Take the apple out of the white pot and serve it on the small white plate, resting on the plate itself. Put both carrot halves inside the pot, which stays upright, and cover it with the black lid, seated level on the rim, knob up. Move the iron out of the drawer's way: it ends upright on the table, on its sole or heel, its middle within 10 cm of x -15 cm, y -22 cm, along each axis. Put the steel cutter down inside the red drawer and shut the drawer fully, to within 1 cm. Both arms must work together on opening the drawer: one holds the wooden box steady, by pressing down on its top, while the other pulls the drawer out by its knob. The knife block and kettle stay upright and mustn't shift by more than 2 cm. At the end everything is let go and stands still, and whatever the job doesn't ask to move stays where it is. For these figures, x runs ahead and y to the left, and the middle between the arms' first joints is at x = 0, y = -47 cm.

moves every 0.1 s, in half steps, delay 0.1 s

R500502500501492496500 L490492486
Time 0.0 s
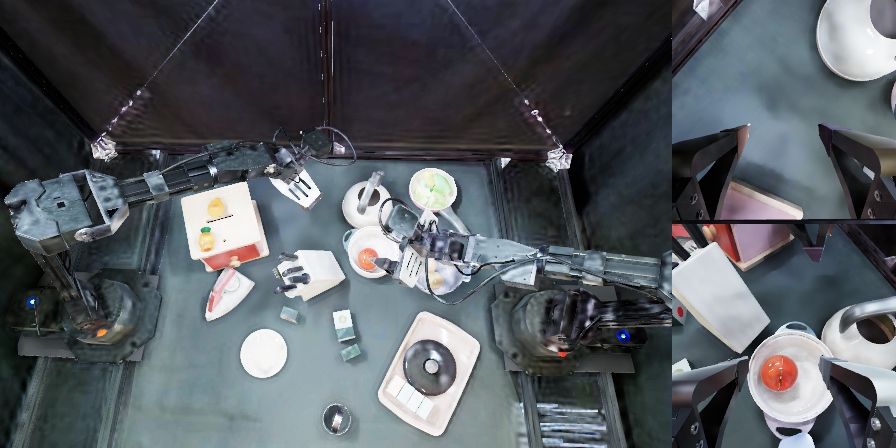C568 R518700320434568532459503409061 L482710355525595519431504572061

R500506500503484492500 L479482474500496500500
R496506502501476488500 L472464462
R491502503501470488500 L470448456505496496500
R488500504498470489500 L466446446505496496500
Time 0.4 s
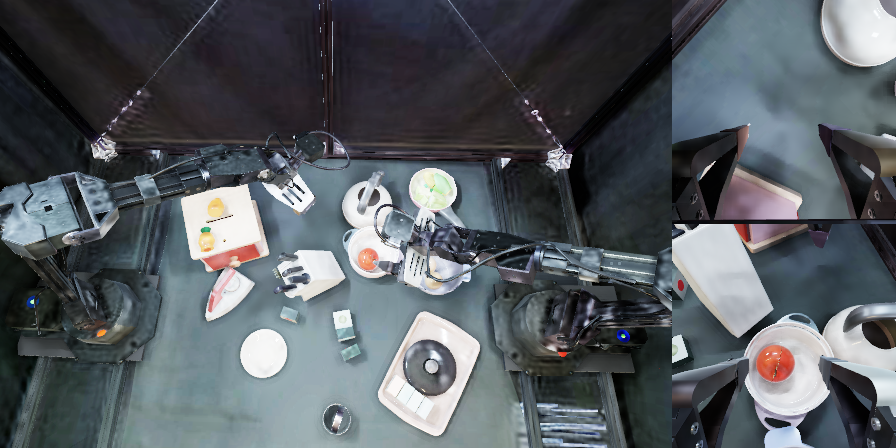C568 R519703320436573525475511404061 L478709351523595518428504570061

R488498504498470489500 L461446443505494496500
R489494502497480493500 L475458459
R489494502500478493500 L470462458502498497500
R489498502502470489500 L463462451501496498500
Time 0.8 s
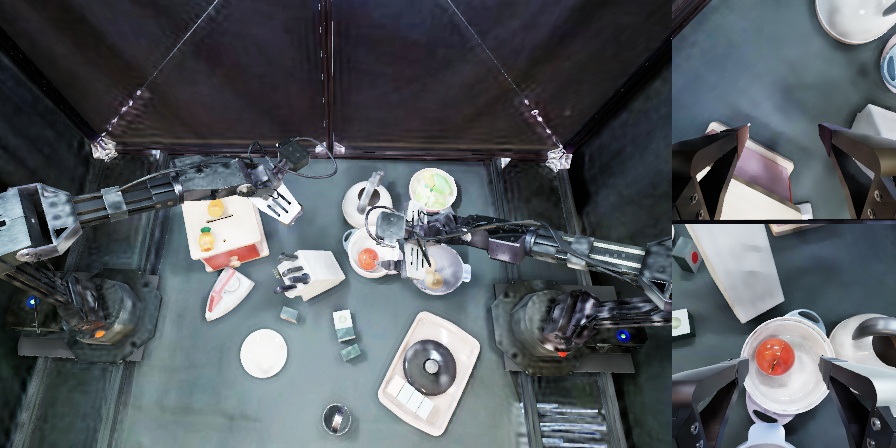C568 R519705320439578514493512401061 L472703342523595521426504567061

R489494505503478492500 L472466459
R489494505503478492500 L470470456503498499500
R489496502505470489500 L461472450503496499500
R491494503503476492500 L472474459
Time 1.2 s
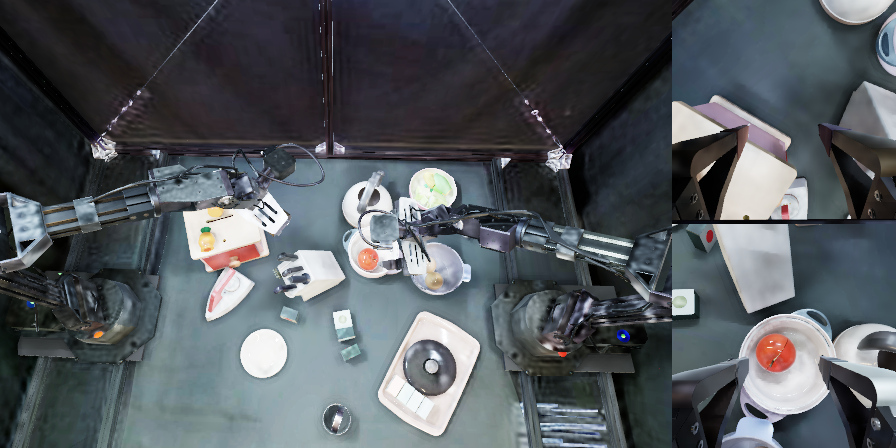C568 R519706320444583506511514402061 L465698335523595521424504565061

R491496506503476492500 L470478456504498498500
R491496506503470488500 L460480449503494499500
R491494506504478491500 L470482458
R491494503504476491500 L467488456503498499492
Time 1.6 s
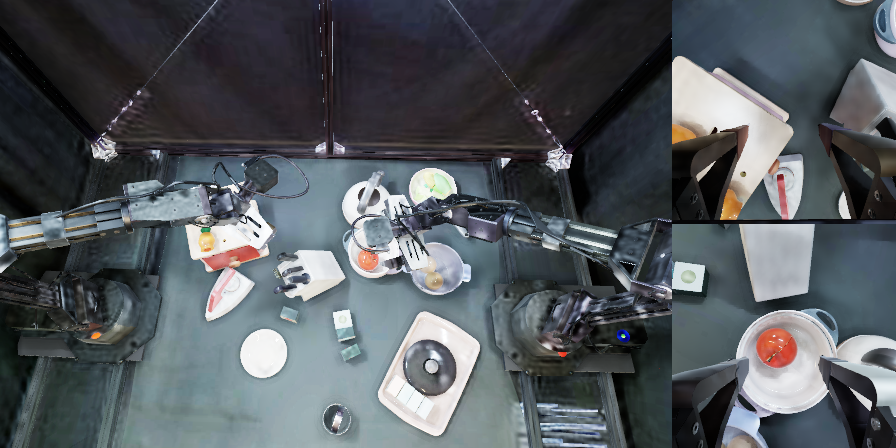C568 R519708320451587498528514405061 L459695326522595523422503562061

R491496503505470489500 L458494448503496499492
R491496503503476492500 L468494457503498499495
R489494505503476492500 L468498454503498499494
R491496506505470489500 L458504448502496501495
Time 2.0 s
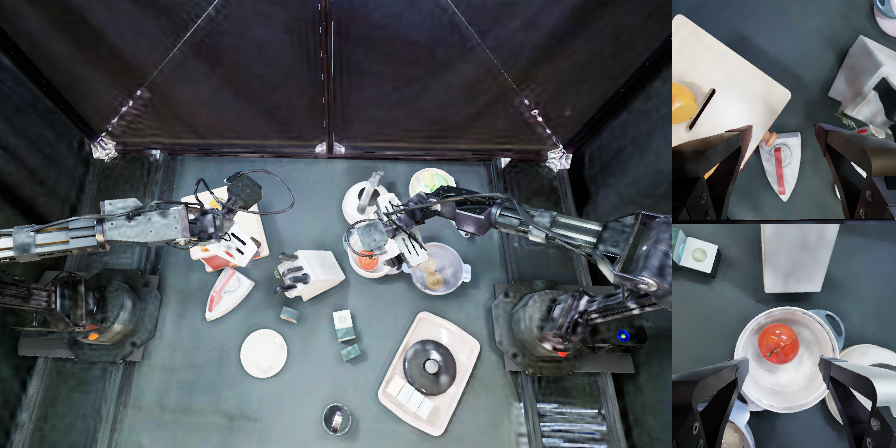C568 R519710320458591493544513411061 L453694318522595524420503560052

R492494504506476492500 L467502459
R493494503504476491500 L465506455502498501494
R492496502505470489500 L459512451504496501494
R490494501503476492500 L470510458
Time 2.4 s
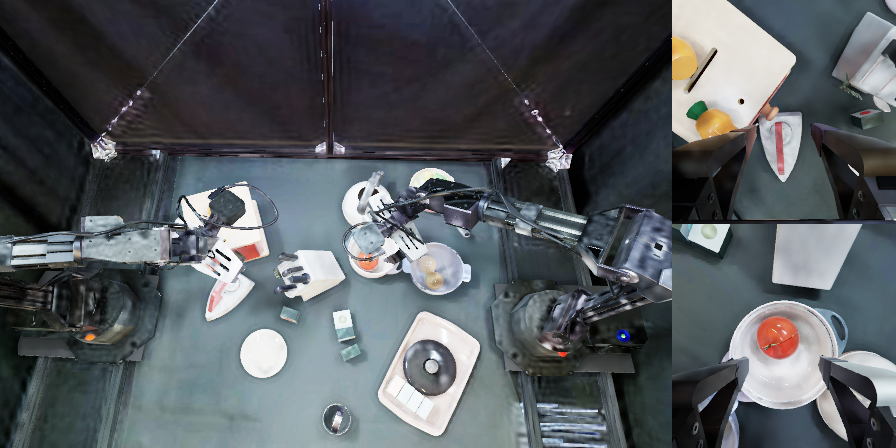C568 R519711321467594489558511420061 L447695310521595525418503557045

R489494498503474492500 L472524462503500502495
R488496497504470491500 L471534468502494501495
R488494497506474492500 L477532470
R489494495504474491500 L482530476502498501500
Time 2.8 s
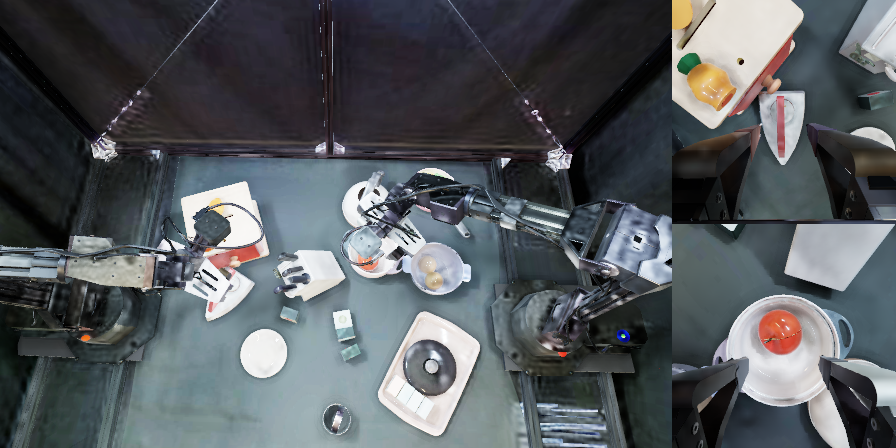C568 R520713321476596487571508430061 L441699303520594526416503554039

R488492497503474492500 L485532483
R491494496503476492500 L488532485503498502500
R489492495503482495500 L492524490
R488490497503486499500 L494522494
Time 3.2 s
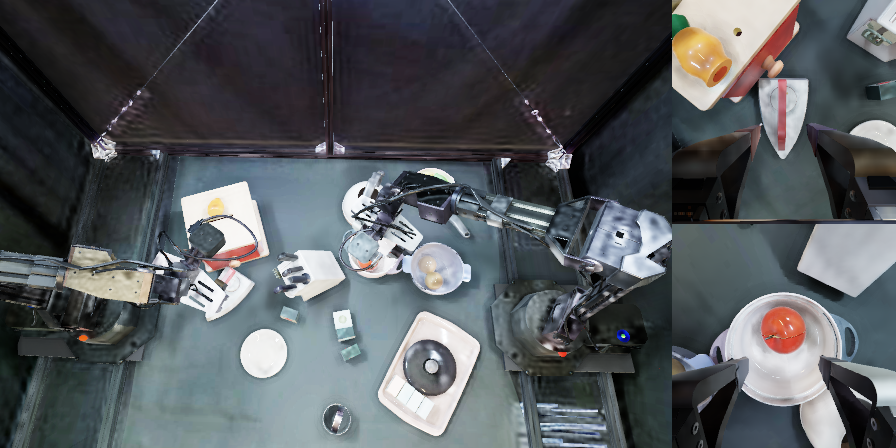C568 R520714321485598486580504441061 L438703300520594527415503552039

R489488495503488499500 L497522498
R491488496501490498500 L498524499
R489488495501490498500 L500524500502500504500
R489490495500490500500 L500524500
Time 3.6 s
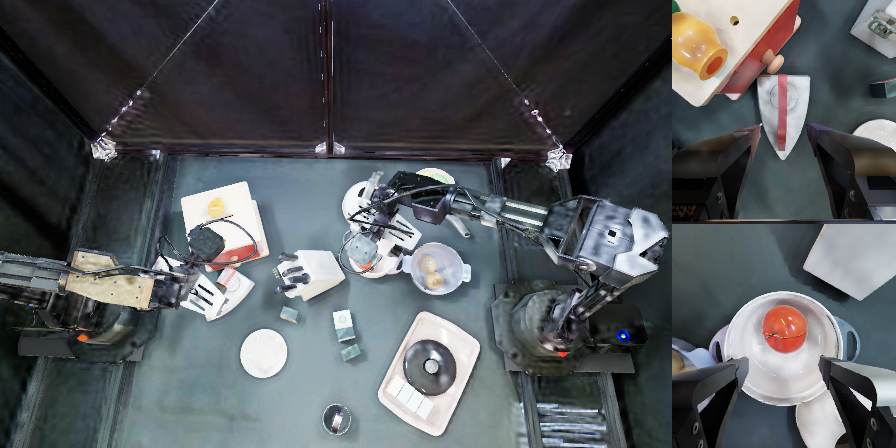C568 R520715322489598486584502446061 L438706299520594527414503552039

R489490495502490501500 L498522499
R491488496502492501500 L498516499
R490486493 L498512499
R489486495 L499508502
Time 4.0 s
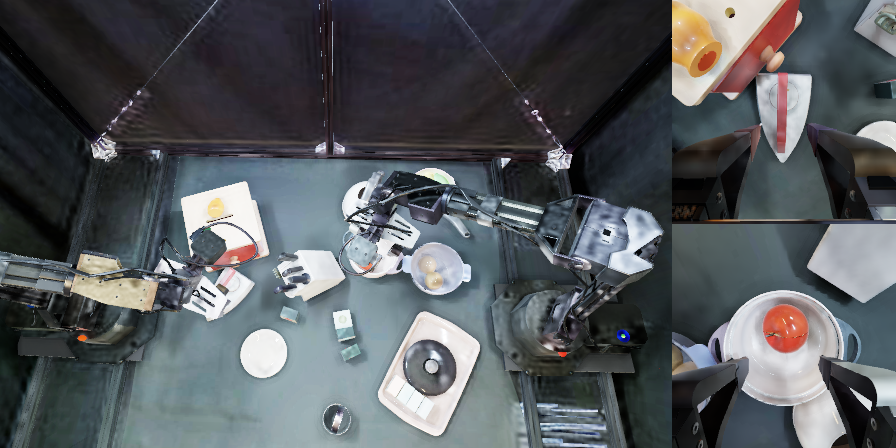C568 R520715322491599486586501449061 L438708299520594528414503551039

R490486493 L499506502
R490486493 L497506501
R492488494 L499506502
R495490497 L499504502
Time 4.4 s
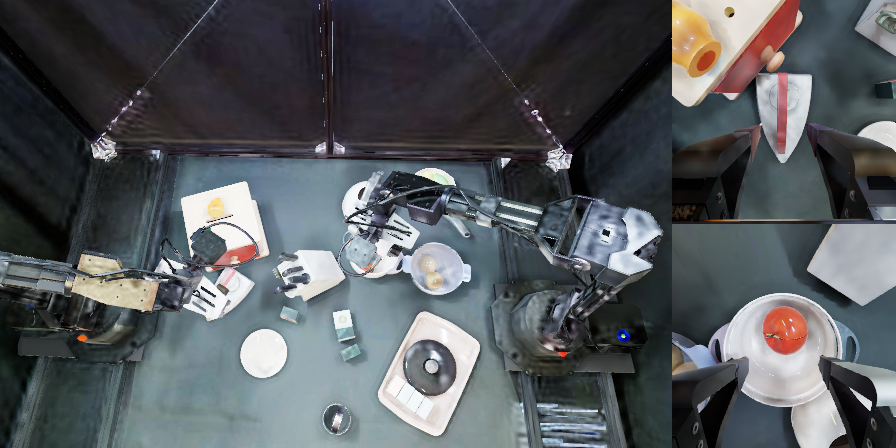C568 R519715321491599486587501450061 L438709299519594528414502551039

R497492501
R497494501
R497494501
R500496500
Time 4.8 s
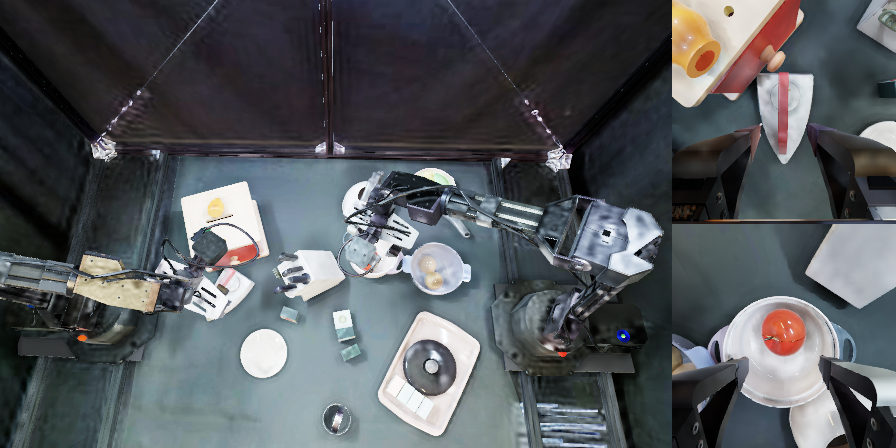C568 R519714321490599486587501450061 L438709299519594528414502552039

hold
hold
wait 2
R499518497 L503514502
R496534495 L503526507
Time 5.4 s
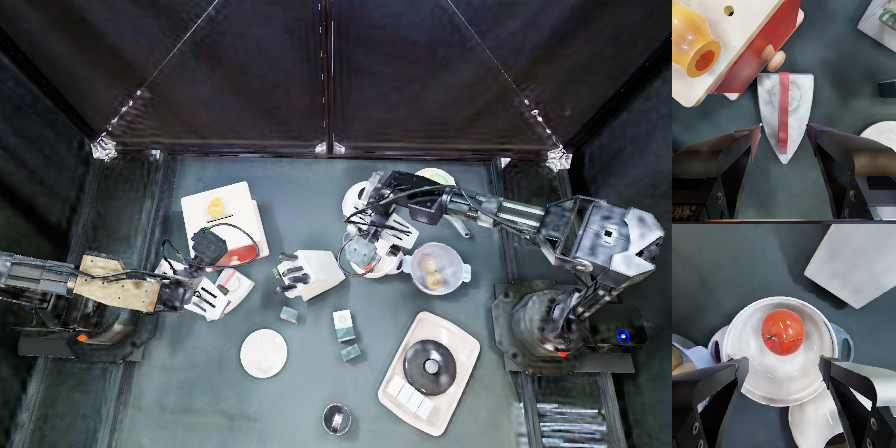C568 R518714321490598486587502450061 L438710299518594528415501552039

R498544492 L506530509
R505546489 L506522509
R507542490 L502518511
R508540491 L501516510
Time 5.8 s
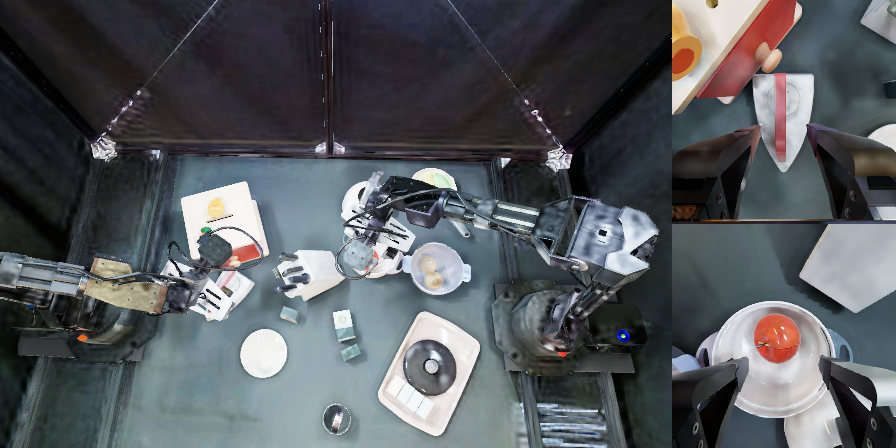C568 R517717321488598487587504450061 L439714300519594528415501553039

R507538490 L502516508
R508536491 L501514510
R508534491 L501512510
R508532491 L501510510
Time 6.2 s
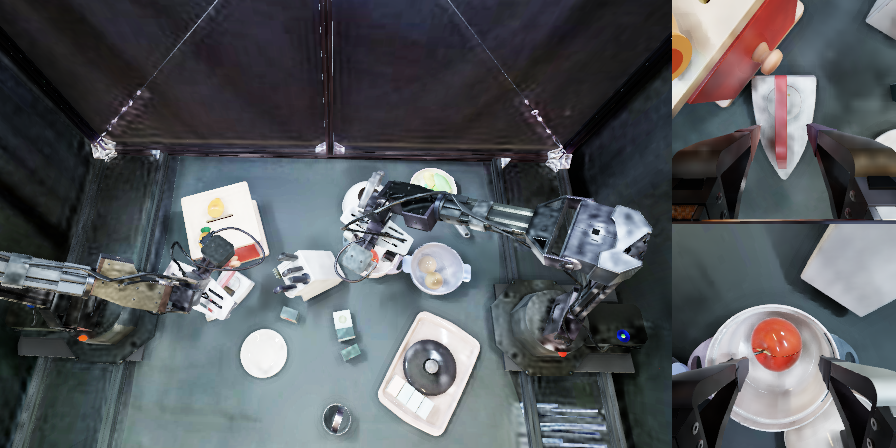C568 R516721320488598487587504450061 L439717301519594528415501553039

R508532491 L502512508
R508528491 L500508507
R510522492 L501502506
R510520492 L499500504
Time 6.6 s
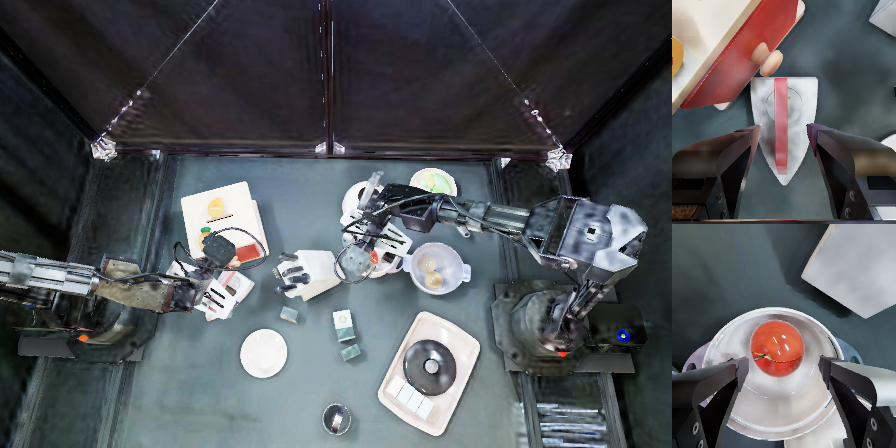C568 R516723320488598487586504450061 L439718301519594528415501553039

R510518492 L499500504
R510518492 L499500504
R510518492 L498500506
R505514496498500496479 L499500504499496497461
R502508497498500499479 L499500504500498500461
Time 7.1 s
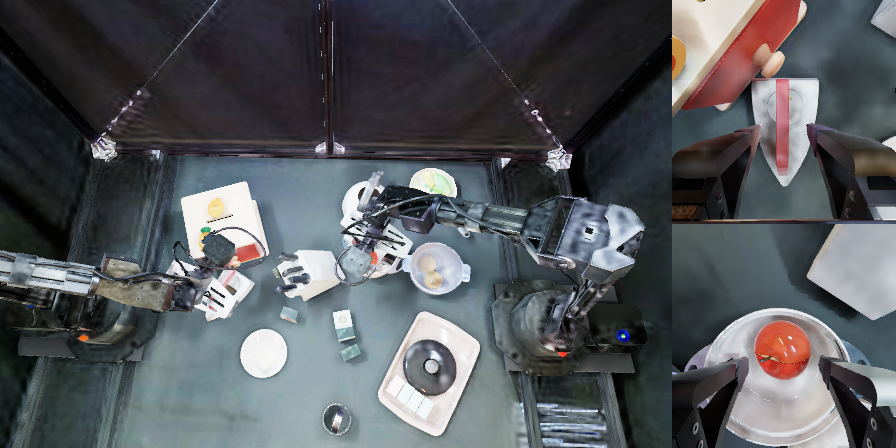C568 R517724319489598486587503450056 L439718302518594528415501552032

R503504499500500500489 L500498500500500500476
R503502499500500500494 L500498500500500500492
R501502498500500500494 L501498498498500499492
R503502499500500500494 L502498501500500500492
R503502499500500500504 L502498501
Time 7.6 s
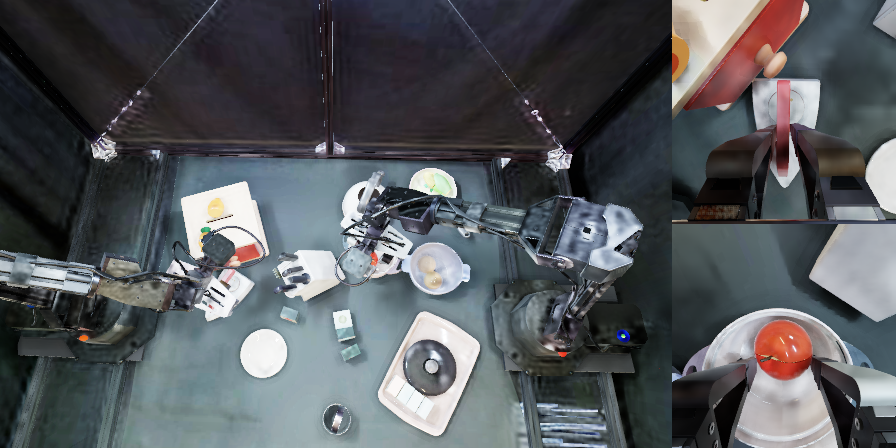C568 R517725319489598486587502450047 L439719302518594528414501552009

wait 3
R502472501 L497486493
R503444499 L493472486
R496418495 L491468477
R486402493503502507500 L495470472
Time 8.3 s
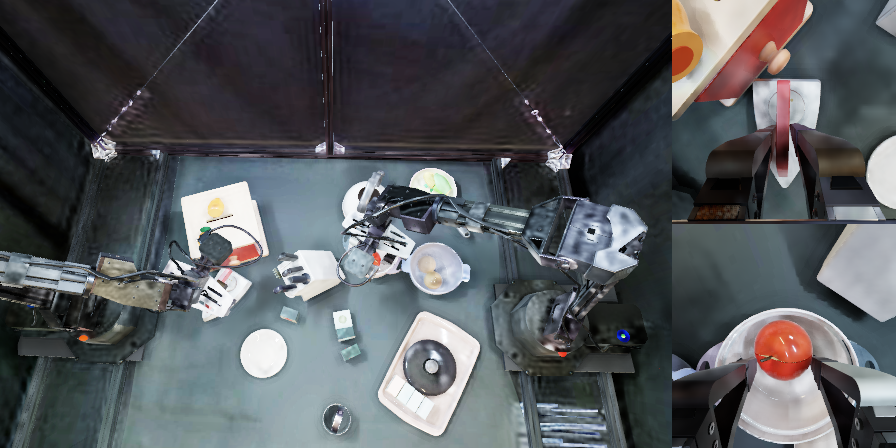C568 R519721318491598485587500451047 L437716301517594529414500551009

R482400488503502507500 L494474469
R483426493503502507500 L498482477
R476446474503500507500 L497484472
R469456453503502507500 L495484465
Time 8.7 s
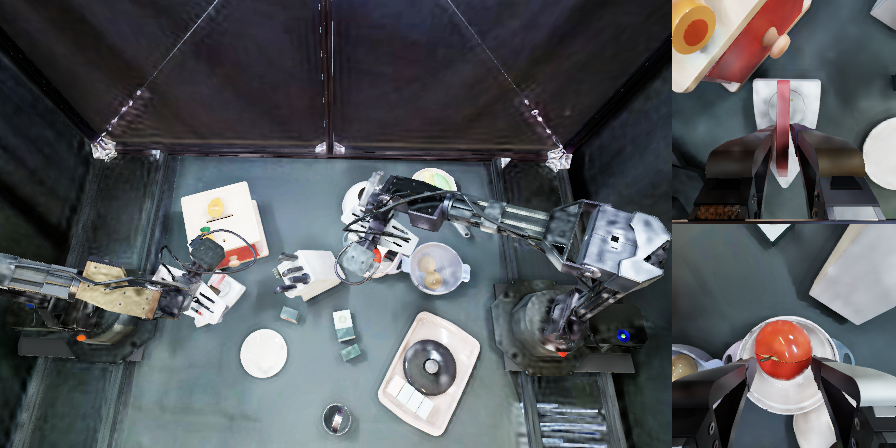C568 R517710315491598485587501450047 L435713298517594529414500551009

R460450434503500507500 L490482454
R469458453503500507500 L495486465
R468462454503500507500 L493490464
R464464449503502507500 L491492460
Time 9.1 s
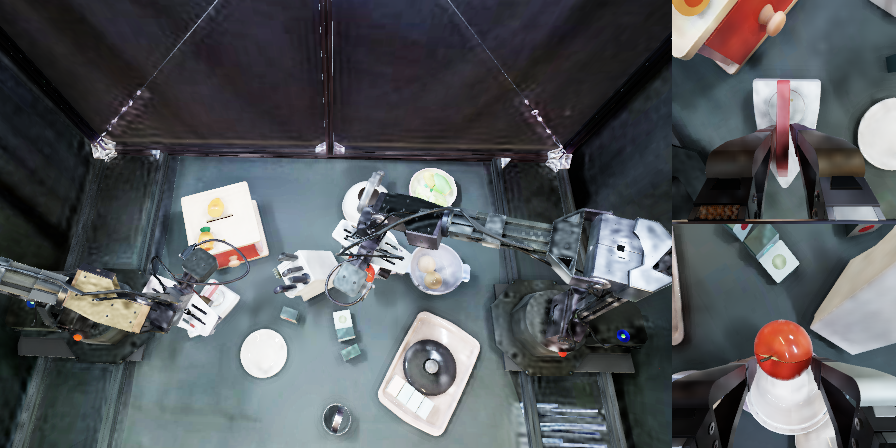C568 R513705305490598485587501451047 L433711292517594529414500551009

R459460436502500508500 L489492452
R467466449503500507500 L491496463
R462472453503502507500 L491496463
R453472452502502508500 L489496459
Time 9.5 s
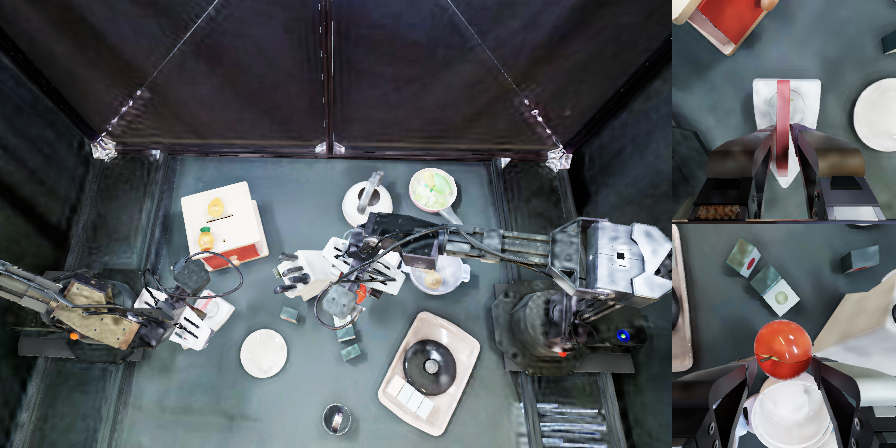C568 R508702295489598485587502451047 L431711286517594529414500551009

R444476441500500507500 L485496451
R457484457 L491496463
R450488459 L491498463
R438494463501504506500 L489498459
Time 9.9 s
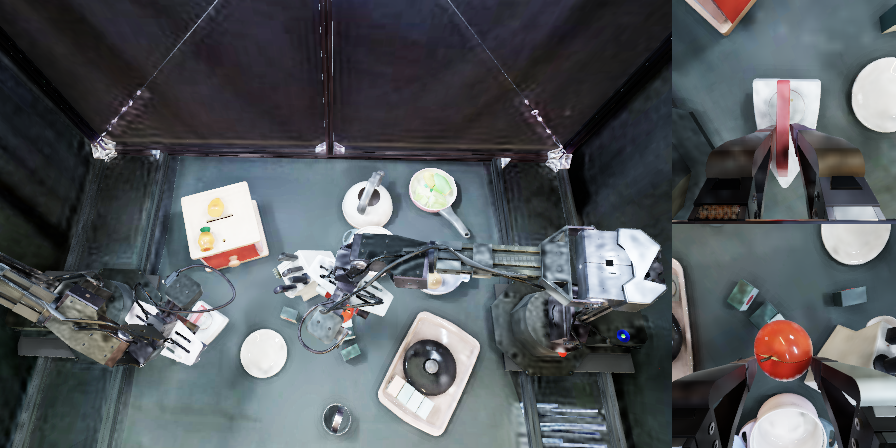C568 R501700286487598485587504451047 L428710280518594529414501551009

R427494454501502506500 L483498450
R445494463501500506500 L488498463
R442498471501500506500 L488500463
R431504478501502506500 L486500459
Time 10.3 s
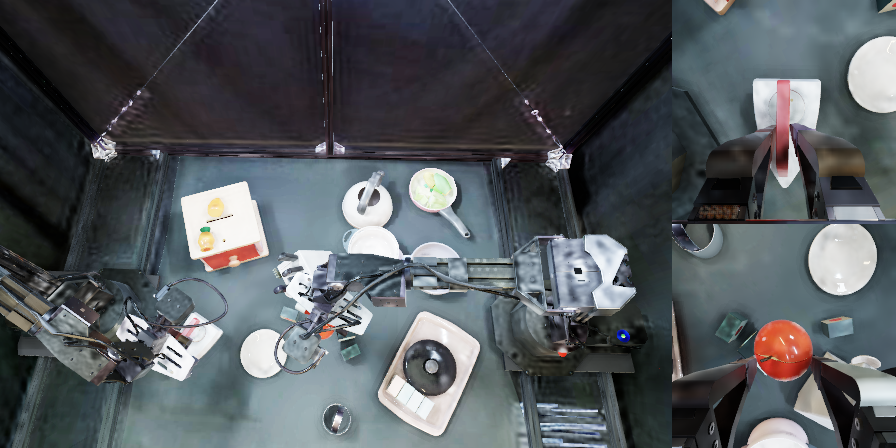C568 R492702279487598485587504451047 L426710273518594528414501551009

R419506474500502507500 L483500450
R440500479500502507500 L487500462
R437500482500502507500 L487500465
R427506483501502506500 L487502462
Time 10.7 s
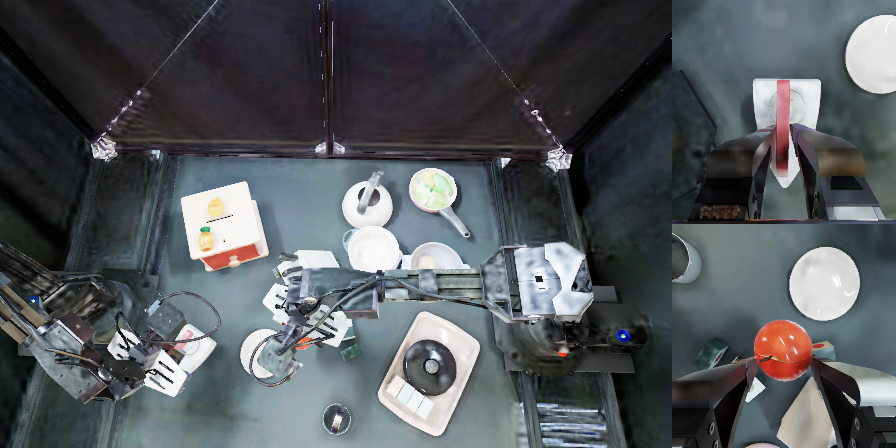C568 R481705274485598485587505451047 L423710267518594528414501551009

R417508480500502507500 L482504454
R438500485501502506500 L487502465
R440506486500502507500 L490510472
R433514484500502507500 L491520477
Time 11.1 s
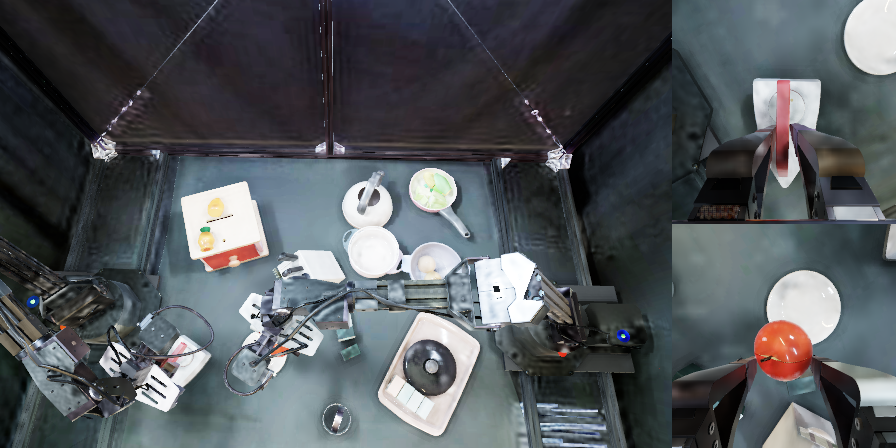C568 R470709271485598485587506451047 L421711262518594528414501551009

R429520484500502507500 L491524474
R447508486500502507500 L492518480
R468510493500502507500 L492516487
R481514499500502507500 L494516491
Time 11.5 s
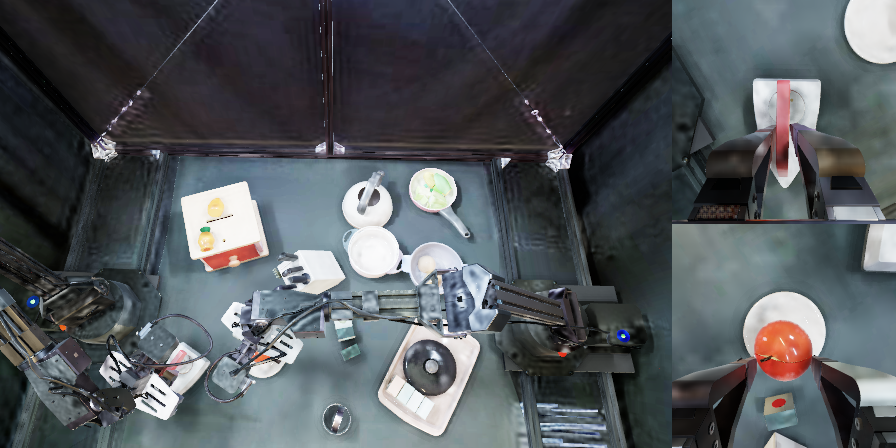C568 R462716269484598485587506451047 L420713258518594528414501551009

R486518503500502507500 L493518493
R493518503 L492516494
R493516503 L492514497
R493508503 L492512497
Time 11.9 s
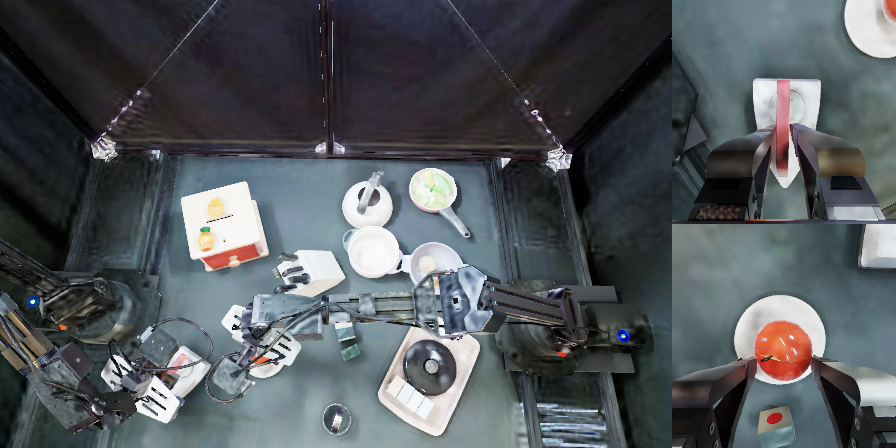C568 R460721268483597485586508450047 L420715257518594527414502551009

R494502501 L493510500
R494500501 L493512500
R494500501 L493516503
R494504501 L493518503
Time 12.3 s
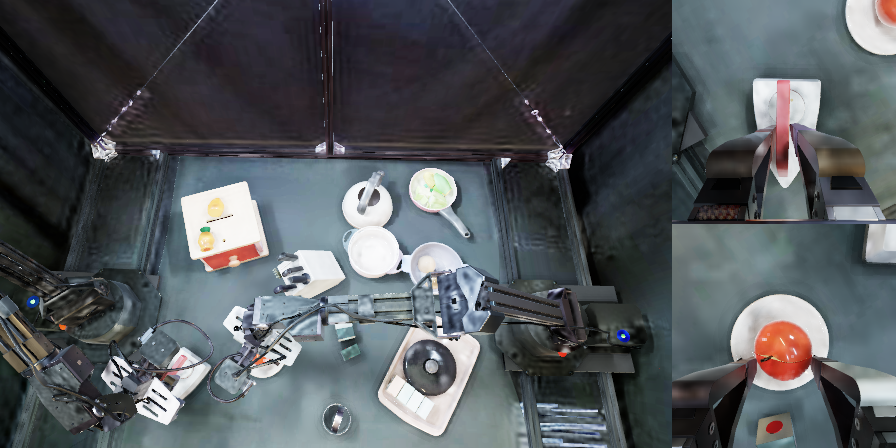C568 R460724268483597485586508450047 L420716256518594527414502551009

R494500501 L493516503
R494498501 L493512503
R494498501 L493508503
R494496501 L493506503
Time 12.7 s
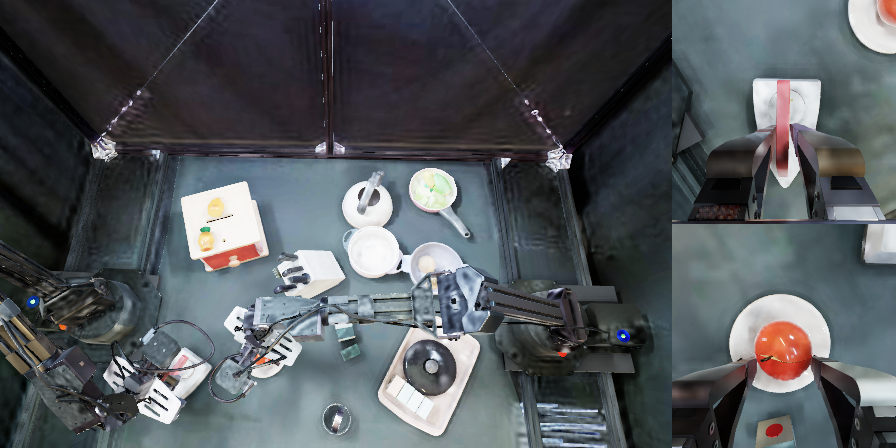C568 R460725268482597485586508450047 L420718257518594527414502551009

R494498501 L493506503
R494498501 L494506501
R494498501 L496504502
R496498502 L496504502
R494498501
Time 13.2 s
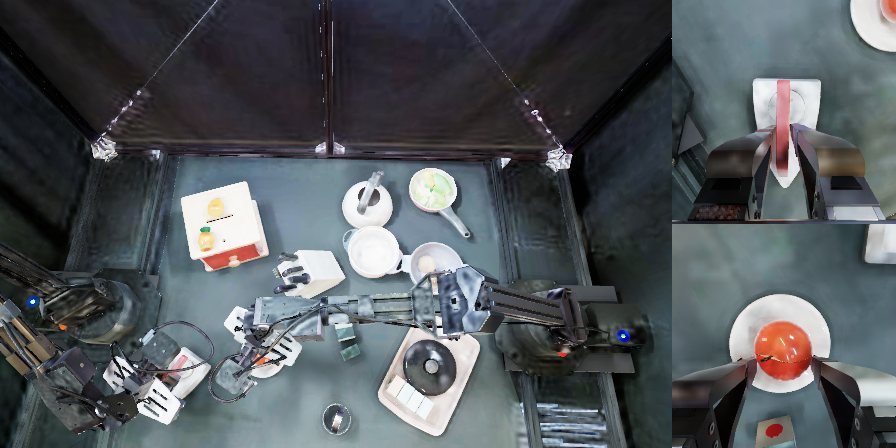C568 R460725268482597485586508450047 L419718257518594528414501551009

R493496503
R494496501
R496498502
R493496503501502503514 L499500502500500500528
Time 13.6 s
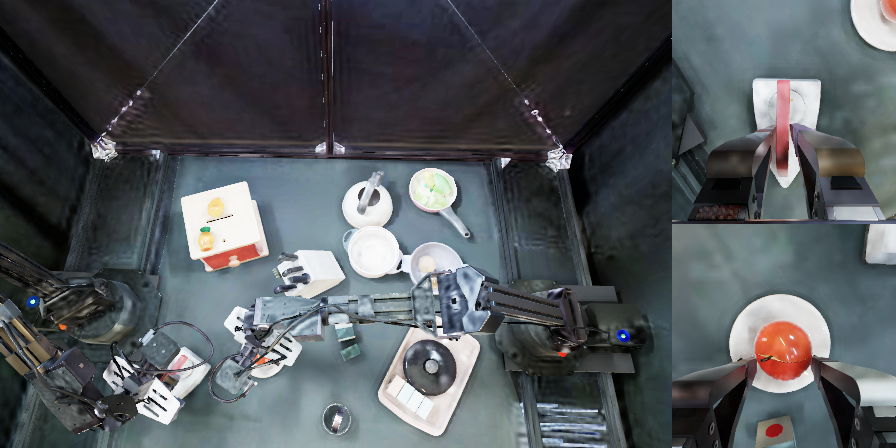C568 R460725268482597485586508450047 L419719257518594528414501552009

R493498503501502503514 L500500500500500500528
R495494504501502503510 L500500500500498500521
R496488502
R497488501
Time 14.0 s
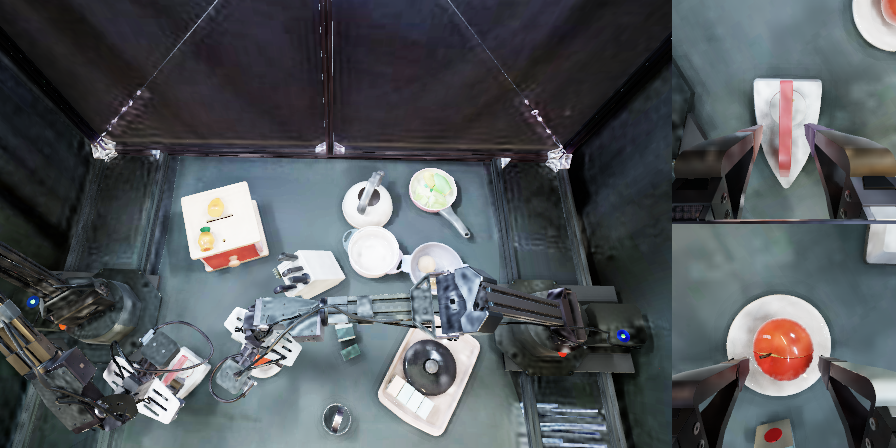C568 R460727268482597485586508450060 L419719257518594529414501551035

R496486502
R497488501
R503460507 L497476493498494499500
R508430510499504502500 L493454486496486499500
R540414508500520500500 L499436502494476498500
R572410507502534497500 L506428523491470499500
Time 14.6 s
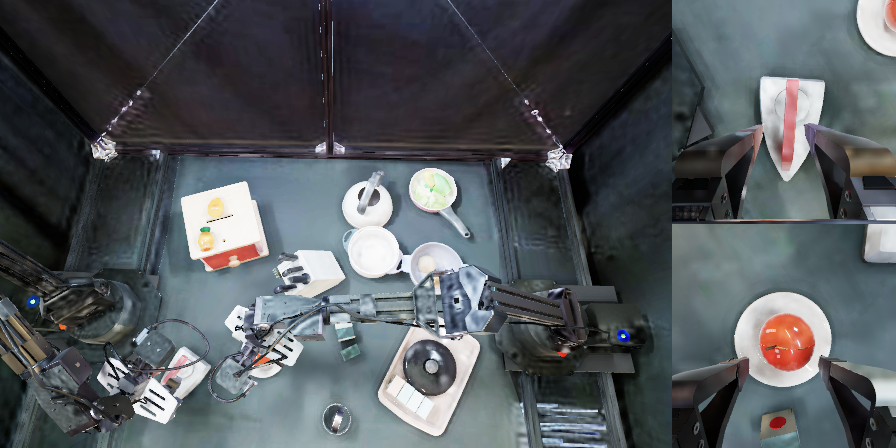C568 R462721269483598486585507448060 L418715257516594530411500546035

R587432500503534495500 L513438542491470499500
R587458493502528494500 L517452550491472499500
R584474486502524494500 L519460551494476498500
R561484488502516497500 L517468536494484498500
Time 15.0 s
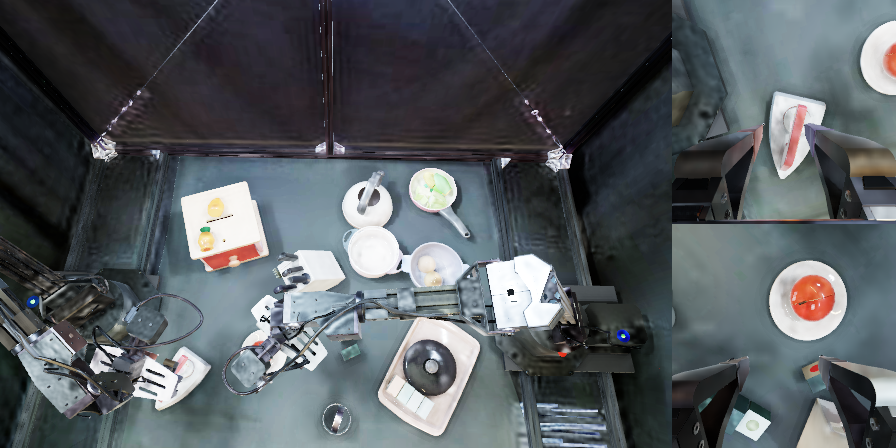C568 R476711269484598490572505431060 L419706264510595528405501531035

R560486492502516497500 L518472541494484498500
R570488492501520496500 L518472548494482498500
R580486491501524496500 L523468559493478496500
R562490491502516497500 L520474542495482497500
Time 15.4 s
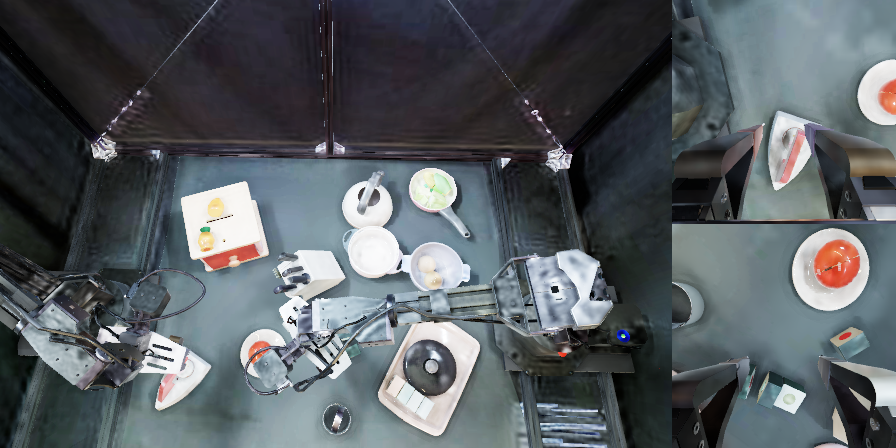C568 R487708268485599493563504422060 L421702273507596527402501521035

R563496492503516495500 L520474542495482497500
R572502490502520494500 L520474549495482497500
R583502491502522494500 L524472562495478497500
R560502492501516496500 L521478548495482497500
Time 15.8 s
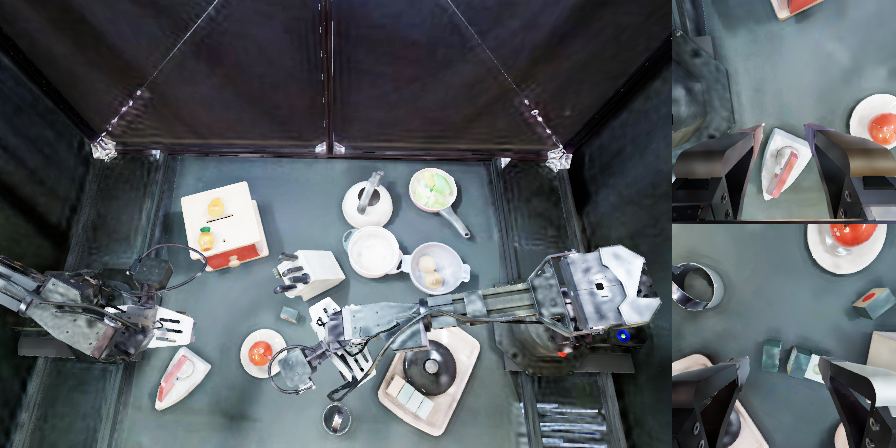C568 R499706267487599495552503415060 L423699282504597526401502510035

R563510492502516494495 L519480547495482497500
R572516493503520492495 L522480553495482497500
R583520491503524492500 L525478563495478497500
R563516492502516494500 L522482551495482497500
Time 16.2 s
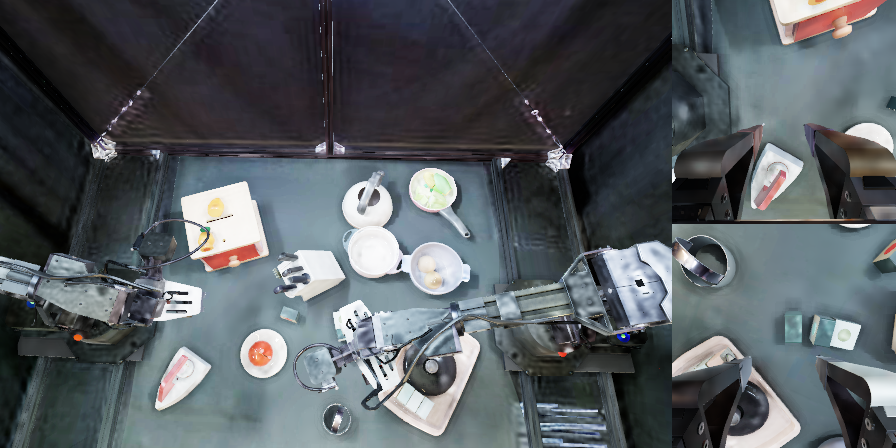C568 R511706265489599497540502408056 L425696291501597523400501499035

R562522494502516494500 L522484551495484497507
R571530495503518492500 L523486556497482498507
R579532493503522492500 L526484566498478496500
R562528494503516492500 L522486551498484496500
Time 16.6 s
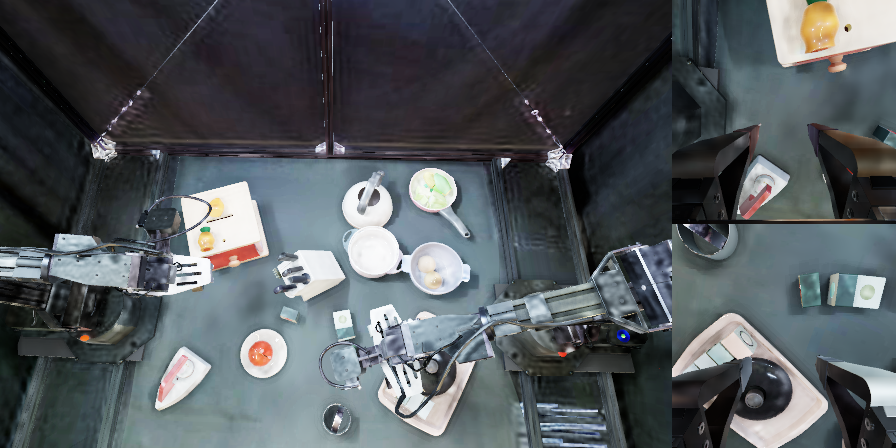C568 R523709264491600499528501404056 L427694301498598521401501488041

R561530495503516492491 L522486551498484496500
R565534496503518492491 L523488552498484496500
R567532494503516492495 L523488556498482496500
R558530496503514492500 L520490549498486496500
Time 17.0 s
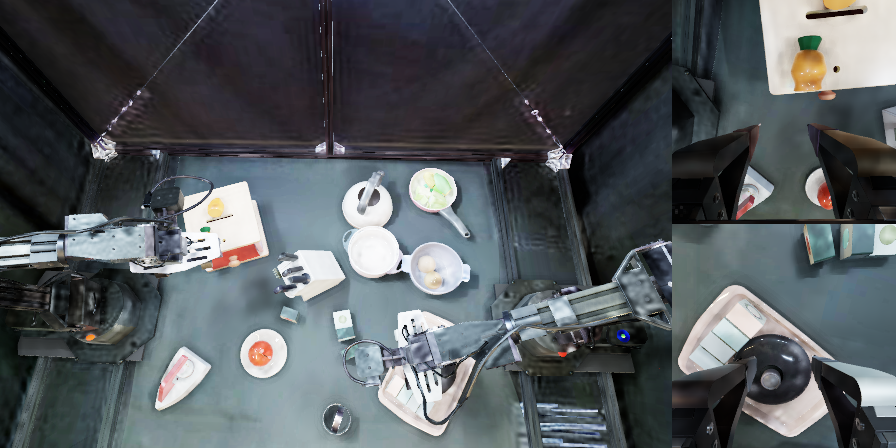C568 R534712263494600500515501401047 L429694309496598519403500477041

R540524498503508492500 L517490536498492496500
R534524499503506492500 L516490530501492496505
R532522500502506494500 L514490526501492496505
R530522498502506494500 L514490526501494496500
